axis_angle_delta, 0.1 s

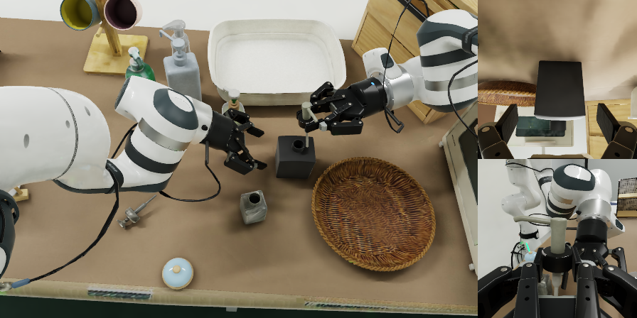R 481 -139 213, -42 90 -8, 90 41 -13, 35. L 490 -65 80, 5 -81 -58, 100 7 -2, 87. Camera -3 1 851, 52 -1 -86, 4 -100 4

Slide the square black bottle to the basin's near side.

right position: 1.4 0.0 1.1; rotation: 0.93 -0.33 0.17 8.6; gripper: 0.0
left position: 0.2 -0.2 -0.3; rotation: 0.48 -0.84 0.25 1.2; gripper: 8.7
